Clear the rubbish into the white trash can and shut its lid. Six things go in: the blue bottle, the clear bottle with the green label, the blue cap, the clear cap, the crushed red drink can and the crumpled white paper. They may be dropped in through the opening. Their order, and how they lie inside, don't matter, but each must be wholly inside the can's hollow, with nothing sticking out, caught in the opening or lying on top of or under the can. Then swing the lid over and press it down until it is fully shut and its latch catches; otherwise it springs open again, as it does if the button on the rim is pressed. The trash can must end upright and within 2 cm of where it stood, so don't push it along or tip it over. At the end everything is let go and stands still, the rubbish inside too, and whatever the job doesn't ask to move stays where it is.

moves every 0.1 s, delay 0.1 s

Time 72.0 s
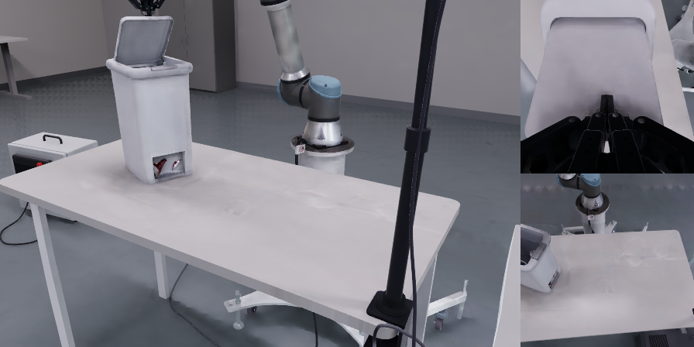C523 R422528588500600500417500445000

R504507491
R504508490
R506510489
R505507491
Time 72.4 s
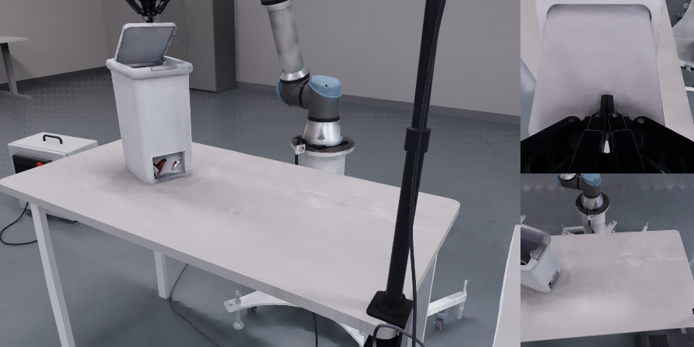C523 R424532584500600500417500445000

R504508492
R504509492
R504512491
R504509493
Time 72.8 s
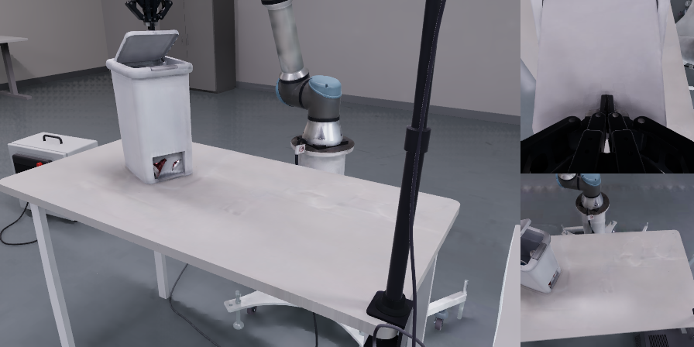C523 R426535581500600500417500445000

R503509493
R503510493
R503513492
R503510494
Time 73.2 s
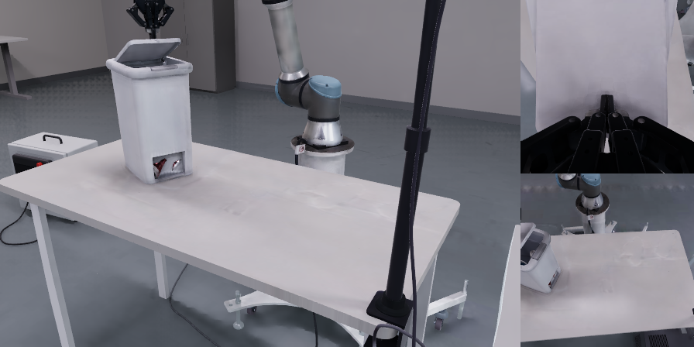C523 R427539579500600500417500445000

R502510494
R502511494
R502514494
R502511495
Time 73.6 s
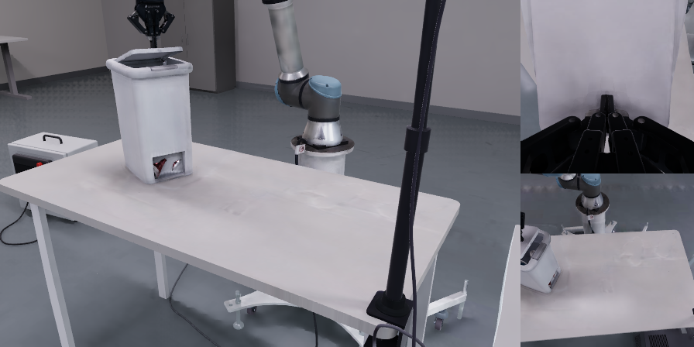C523 R427544576500600500417500445000

R501510496
R501510496
R500511497
R501511497
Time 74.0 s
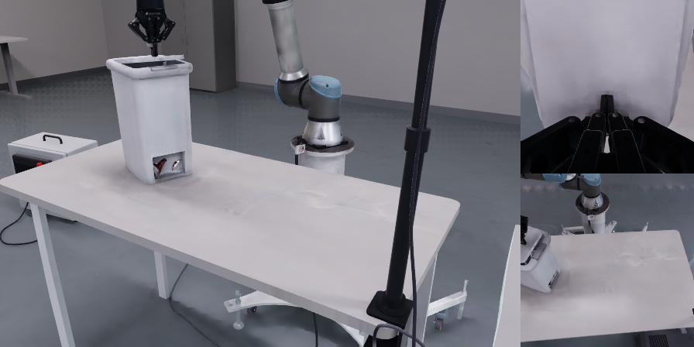C523 R428548575500600500417500445000

R500509498
R501509498
R500507498
R500506498
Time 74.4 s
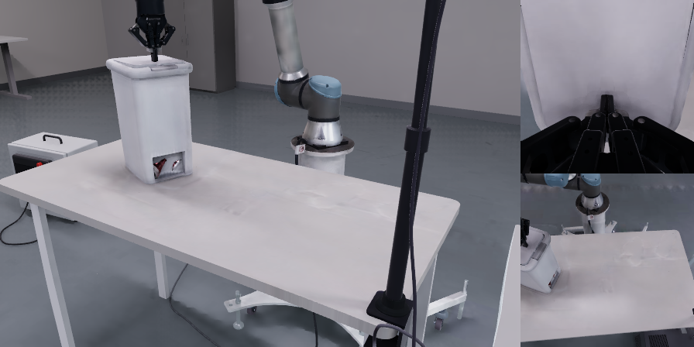C523 R427552574500600500417500445000

R500503499
R500503499
R501504499
R501503499
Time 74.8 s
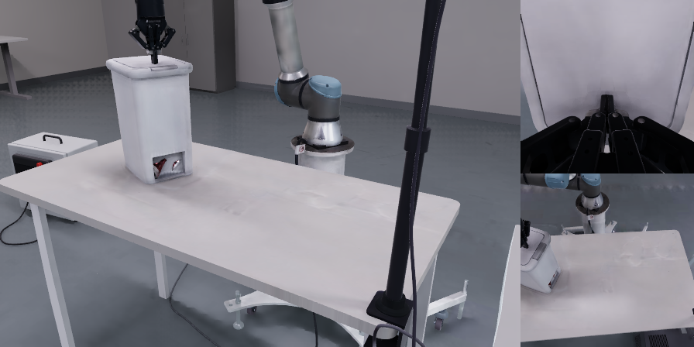C523 R427553574500600500417499445000

R501503500
R501503500
R501502500
R501496500
R501490500
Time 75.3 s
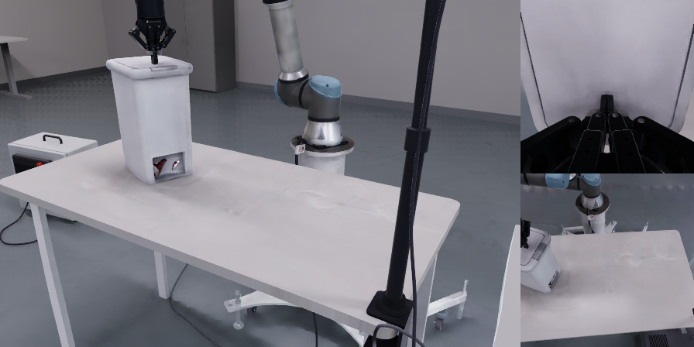C523 R427553574499600499417499445000

R500486499
R500485499
R500491499
R501496500
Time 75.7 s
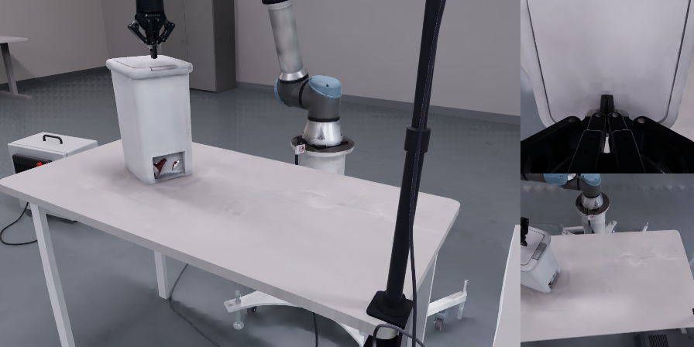C523 R427548574500600500417500445000

hold
hold
R504496502500500500540
R508492504500500500540
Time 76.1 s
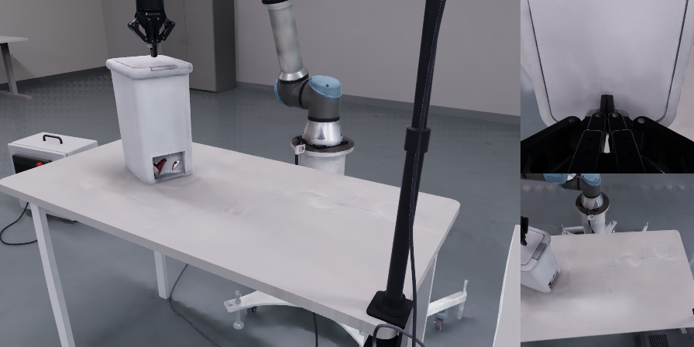C523 R428548574500600500417500445001

R511488506500500500540
R511488507500500500540
R511488507500500500540
R512489507500500500540
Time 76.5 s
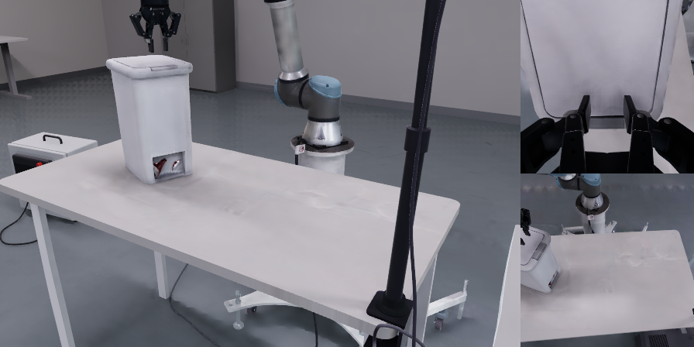C523 R431545576500600500417500445044

R512488507500500500536
R511489507500500500524
R508491506500500500512
R505495503
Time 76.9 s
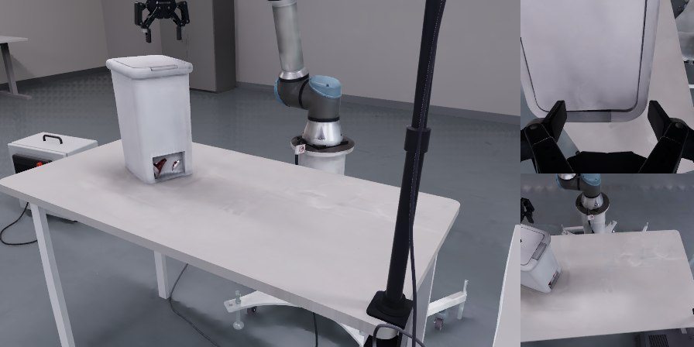C523 R434541578500600500417500445086

R502498501
hold
hold
hold
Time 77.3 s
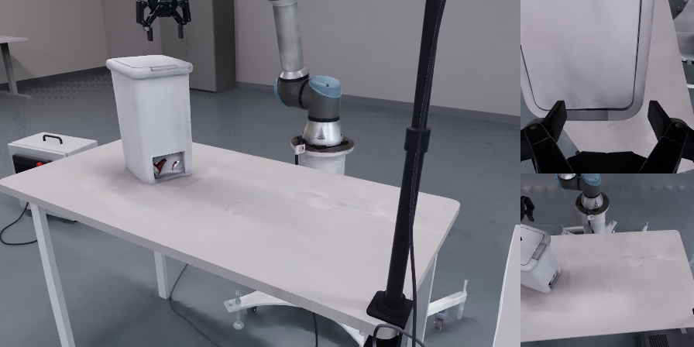C523 R435540579500600500417500445086

hold
hold
hold
hold
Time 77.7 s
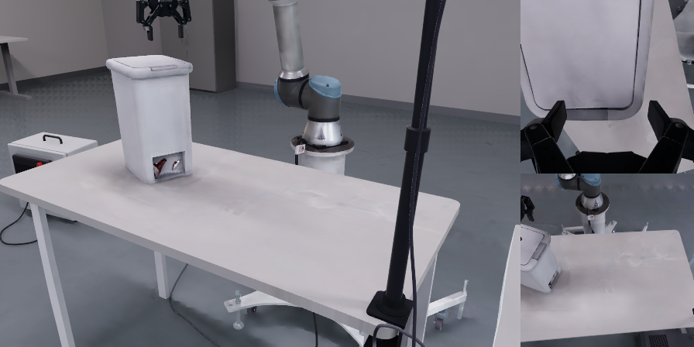C523 R436540579500600500417500445086

hold
hold
hold
hold
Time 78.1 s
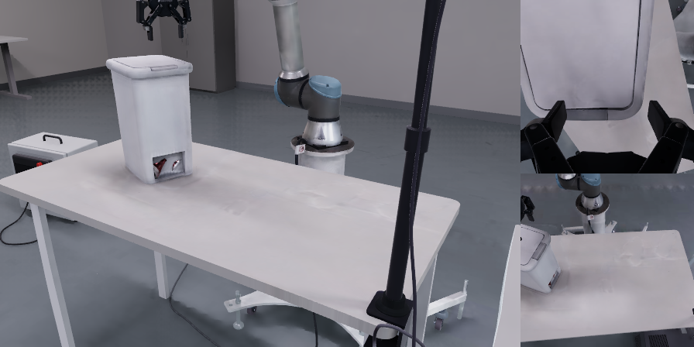C523 R436540579500600500417500445086

hold
hold
hold
hold
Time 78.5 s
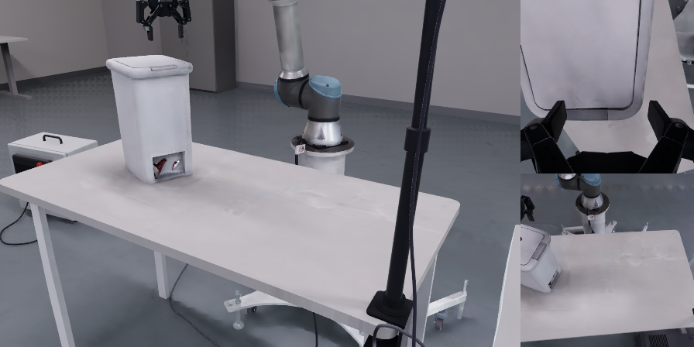C523 R436540579500600500417500445086

done
